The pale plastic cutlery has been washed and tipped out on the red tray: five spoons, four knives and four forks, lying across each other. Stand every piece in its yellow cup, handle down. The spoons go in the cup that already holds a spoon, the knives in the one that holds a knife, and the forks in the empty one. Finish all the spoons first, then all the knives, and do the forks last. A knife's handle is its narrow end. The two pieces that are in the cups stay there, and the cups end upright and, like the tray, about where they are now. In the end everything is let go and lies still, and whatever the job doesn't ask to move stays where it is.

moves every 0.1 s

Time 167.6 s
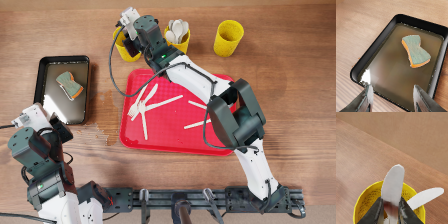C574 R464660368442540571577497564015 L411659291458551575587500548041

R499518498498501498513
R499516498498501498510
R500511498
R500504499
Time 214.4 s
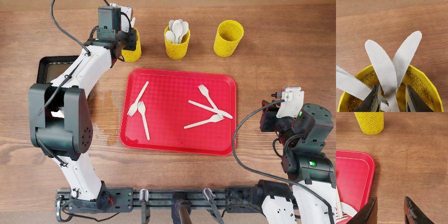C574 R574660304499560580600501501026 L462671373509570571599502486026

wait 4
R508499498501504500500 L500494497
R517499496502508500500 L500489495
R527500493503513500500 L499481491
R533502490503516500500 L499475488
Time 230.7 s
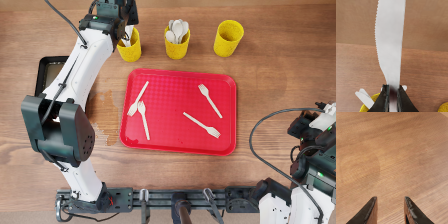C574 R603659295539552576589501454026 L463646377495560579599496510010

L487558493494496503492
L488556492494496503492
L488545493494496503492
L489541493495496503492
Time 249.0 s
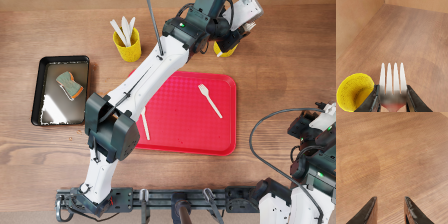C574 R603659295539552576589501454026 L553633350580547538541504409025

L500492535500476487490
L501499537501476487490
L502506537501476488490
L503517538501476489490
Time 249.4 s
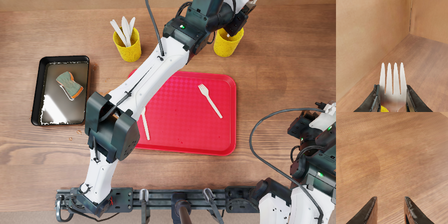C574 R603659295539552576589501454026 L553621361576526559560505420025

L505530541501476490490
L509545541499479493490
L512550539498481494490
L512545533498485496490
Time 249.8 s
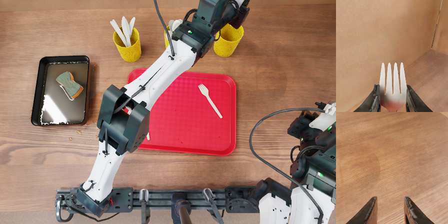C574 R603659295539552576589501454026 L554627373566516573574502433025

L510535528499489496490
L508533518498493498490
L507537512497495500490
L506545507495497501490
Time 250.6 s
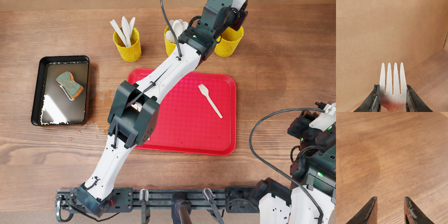C574 R603659295539552576589501454026 L555637378562515577578502438025

L505577502489498505490
L504566501491498504490
L503560500492498504490
L503556500492498504490
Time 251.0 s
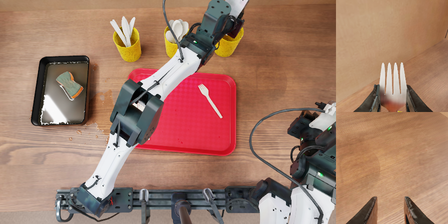C574 R603659295539552576589501454026 L555646379561520577578501437025

L503557500492498504490
L503554500493498504490
L502554499493498504490
L502552499493498503490
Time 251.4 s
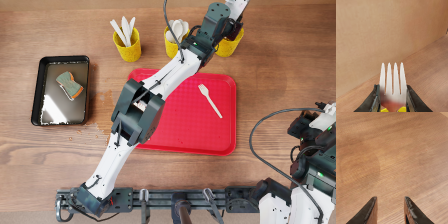C574 R603659295539552576589501454026 L555650379561522576578501437025

L502551499493498503490
L502551499493498504490
L502552499493498504490
L502552499493498504490
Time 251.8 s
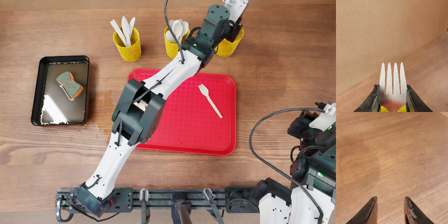C574 R603659295539552576589501454026 L555652379561523576578501437025

L501550499493498503490
L501548499493498503490
L501546498493498503490
L501544499494497503490
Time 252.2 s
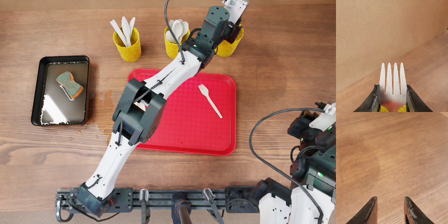C574 R603659295539552576589501454026 L555654379561523576578501438025

L501544499494497503490
L501543499494498503490
L502543498494498503490
L502539498494498503514
L502524497496499501512
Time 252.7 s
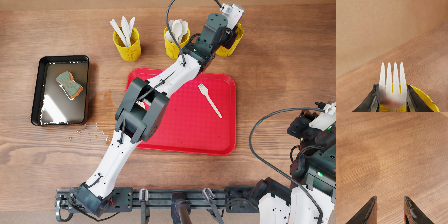C574 R603659295539552576589501454026 L555663379558529576579501439026

L503505497499500500510
L503493498
L502492499
L501492500
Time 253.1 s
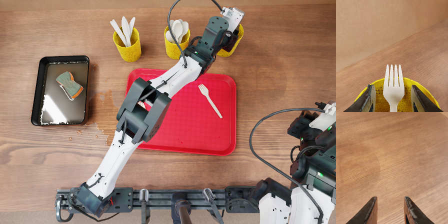C574 R603659295539552576589501454026 L555666378558530576579500439037

L501492501
L501492501
L501492501
L501493501
L501492501
L501492501
L501492501
L500493501
L500495500
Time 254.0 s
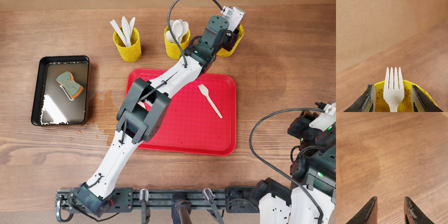C574 R603659295539552576589501454026 L555666378558530576579500439037

L500496500
L500497500
L500497500
L500496500
L500497500
L500497500
L500497500
L500497500
L500497500
L500497500
L497494497
R501499500 L495490494
R501500500 L491485488
R500499500 L487483484
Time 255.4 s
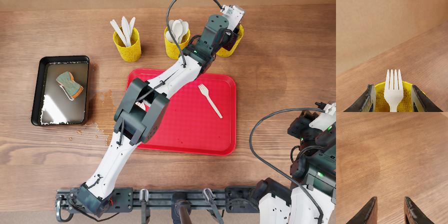C574 R603659295539552576589501454026 L554662377558529576579500439037

L482484480499499500500
L479487478
R493501503497498501525 L473494477498496501500
R485502507494495502525 L468499477497494501500
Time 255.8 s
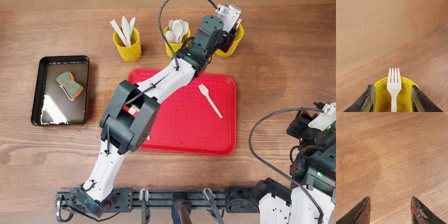C574 R601660296537554576590500456045 L548654370558528577580500440037

R476500512491491503512 L462506477496492502500
R472497516489490504500 L459509478496491502500
R469497518488489504500 L456511479496490502500
R467497519488488504500 L454512479495489502500
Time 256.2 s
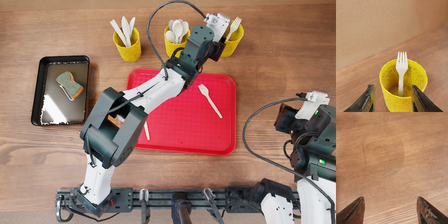C574 R590662300522567571596499471051 L538653361552531580583501445037

R467498519487488504500 L453512479495489501500
R466499519486488504500 L451511480496488501500
R465499520486489503500 L449512482496488501500
R464498520487488502500 L449513482495488501500
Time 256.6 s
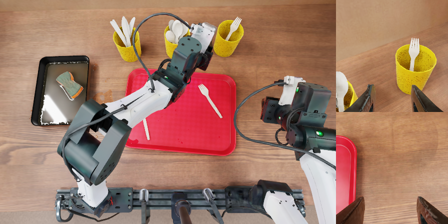C574 R577664306507581558599500489051 L526653354545533583588501452037

R464498521487488501500 L449514481495488501500
R465500520486488500500 L449514480495488501500
R464500520486488500500 L450514479495488501500
R464500520486488499500 L450514479495488501500
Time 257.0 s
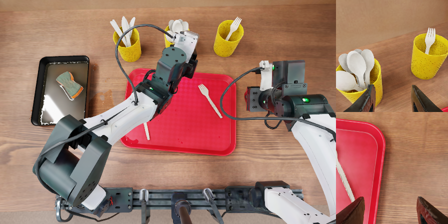C574 R566665311499589545600500503051 L515653348537535586592501460037

R463501521486487499500 L450515479495488501500
R462501521486486498500 L449517478494488501500
R461502521486485497500 L449520477493488501500
R460502520486484497500 L450520477493488501500
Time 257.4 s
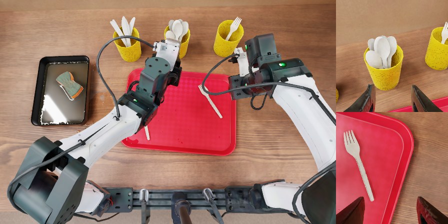C574 R554666317496596527598499518051 L501652341529537588595501469037

R460503520486484496500 L451519477494488501500
R460504520486484496500 L451520477494488501500
R461506519487484496500 L451520476494488501500
R463508518488485496500 L451521476493488501500
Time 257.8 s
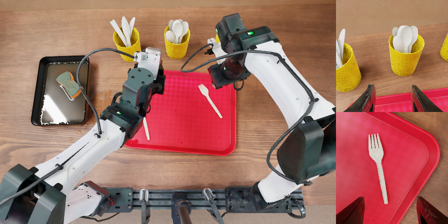C574 R540667324499600507593499536051 L487652333519539590598500479037

R469512515490487497500 L452521475493489501500
R475517512492489497500 L452520475493489501500
R485521506495493498500 L453521475493489501500
R491522503497495499500 L454521475494489501500
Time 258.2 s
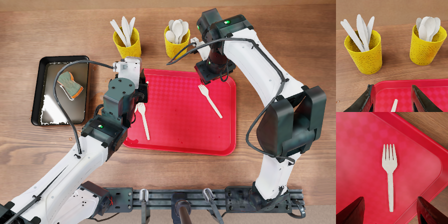C574 R533672328501600499589499545051 L473652325510542590599500489037

R496516500498497499500 L454522475493489501500
R497513498497498499500 L455523475493489501500
R498513495496498499500 L456522475493489500500
R498512495496499499500 L457522474493490500500
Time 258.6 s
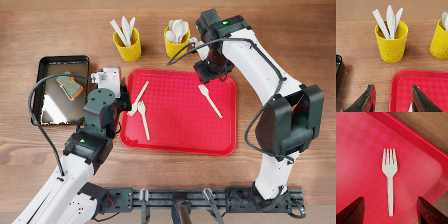C574 R533673329501600500589499546051 L461652319501544590600501498037

R498511495497499499500 L458523474493491500500
R498511495497499499500 L460523474493491499500
R499510496497499499500 L462524475492493499500
R500507497 L463524475492493500500
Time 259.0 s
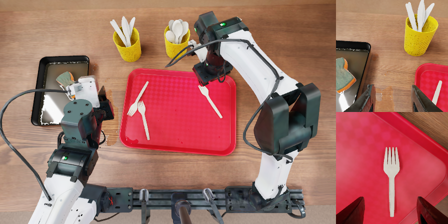C574 R532675328502600498588499547051 L446652311490545589599499511037

R500503499 L465524475492494500500
L468525476492495500500
L479525483492498500500
L484525486492500499500
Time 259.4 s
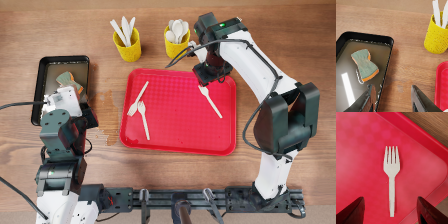C574 R533675327502600497588499547051 L434652304481547586598499522037

L486526487492500499500
L485524486492499499500
L489524488493500499500
L491524490493500499500
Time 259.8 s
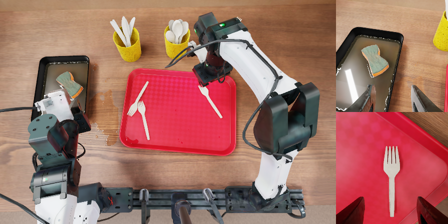C574 R533675327502600497588499547051 L428652301478548585597500525037

L493524491493501499500
L494525491492501498500
L495524492493501498500
L495523493493501498500
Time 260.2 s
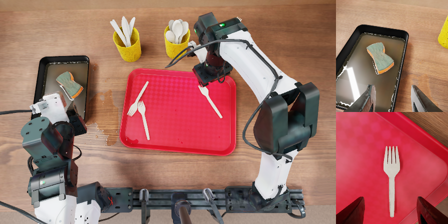C574 R533676327502600497588499547051 L425653299477549584597500526037

L495522493494500498500
L497522494494500498500
L499521495494501498500
L500522496494501498500
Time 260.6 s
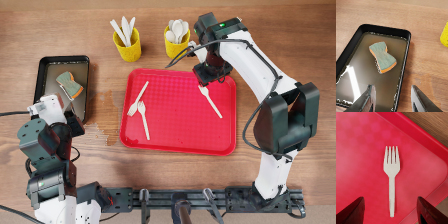C574 R532676327502600497588500547051 L424653298477550584596500527037

L500522496494501498500
L500522497494501498500
L500522497494500498500
L501517497496500498500
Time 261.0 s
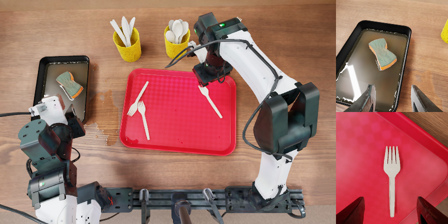C574 R532676327502600497588500547051 L424656297477551583597500526037

L500512498497500499500
L500507499
L500504500
L500502500
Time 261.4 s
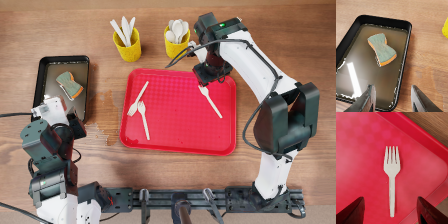C574 R532676327502600497588500547051 L424658297478553582597500526037

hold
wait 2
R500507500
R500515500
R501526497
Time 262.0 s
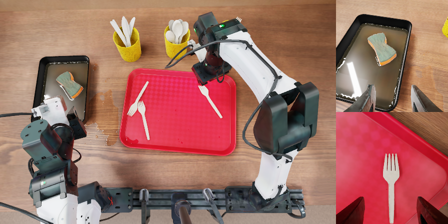C574 R532676329501600500588499547051 L424658297478553582597500526037

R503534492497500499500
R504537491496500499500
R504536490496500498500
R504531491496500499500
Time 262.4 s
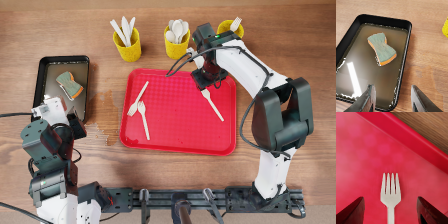C574 R532688329501600500588500547051 L424658297478553582597500526037

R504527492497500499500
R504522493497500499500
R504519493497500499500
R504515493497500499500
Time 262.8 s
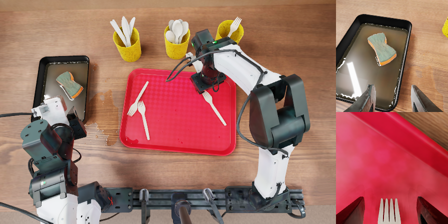C574 R532694329501600499588500547051 L424658297478553582597500526037

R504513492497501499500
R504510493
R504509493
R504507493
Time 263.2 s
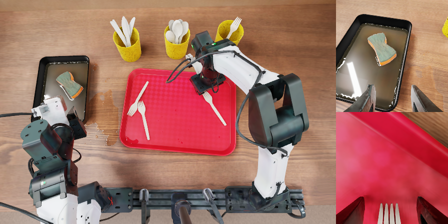C574 R532695329501600499588500547051 L424658297478553582597500526037

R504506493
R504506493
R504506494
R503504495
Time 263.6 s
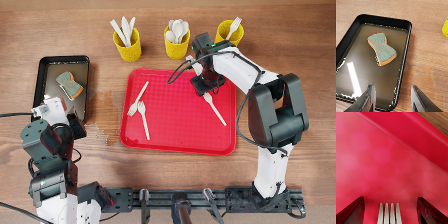C574 R532696328501600498588500547051 L424658297478553582597500526037

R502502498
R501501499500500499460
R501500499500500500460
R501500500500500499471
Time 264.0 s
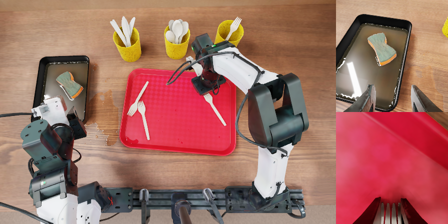C574 R532697327501600497588500547019 L424658297478553582597500526037

R501500500500500500482
R501500500500500500482
R501500500500500500482
R499496503
R497492507
R496483510
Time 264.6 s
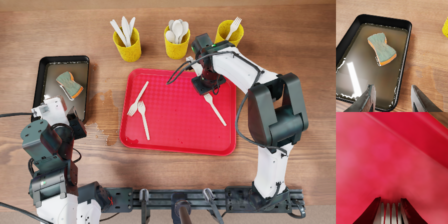C574 R532697327502600496588500547019 L424658297478553582597500526037

R494474514503500501490
R495465511506500503490
R498460506508500504490
R500456501509500504490
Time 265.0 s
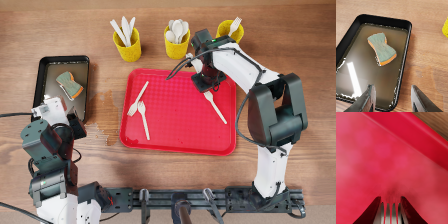C574 R532692328502600497588500547019 L424658297478553582597500526037

R500452499510500505490
R500463498507500503490
R500476499504500502490
R500485499
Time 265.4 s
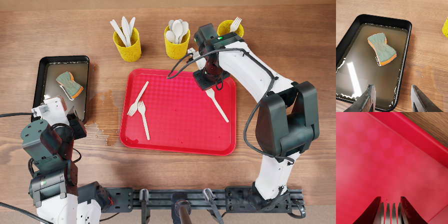C574 R532685328499600502588500547019 L424658297478553582597500526037

R500486500
R500486500503500502490
R500486500
R499487501
R499489501
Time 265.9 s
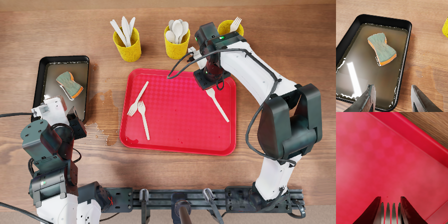C574 R532682328498600504588500547019 L424658297478553582597500526037

R499494501
R499498501
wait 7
R502492506503500501490
R503485511506501503490
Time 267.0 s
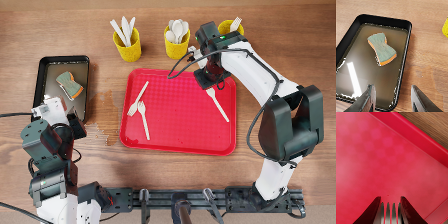C574 R532681328498600504588500547019 L424658297478553582597500526037

R506474518511501506490
R509466525515502508490
R510462529517502509490
R510463527517502509490
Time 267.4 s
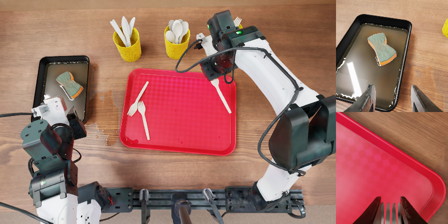C574 R534672334491598518589500545019 L424658297478553582597500526037

R508464527517501508490
R508463527517501508490
R509464526517501508490
R509463527517501509490
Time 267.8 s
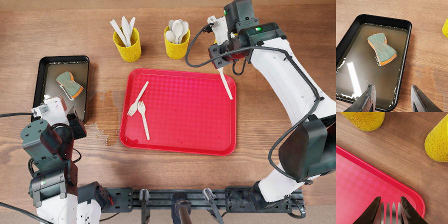C574 R537659344482590539591500542019 L424658297478553582597500526037

R509462527517501509490
R509462527517501509490
R509461527517501508490
R509459527518501508490
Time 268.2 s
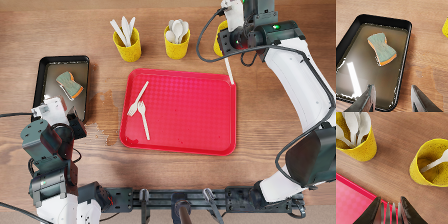C574 R541648352476579556592500540019 L424658297478553582597500526037

R508456528519501508490
R508454528519501509490
R509455528519501509490
R510457528519501509490
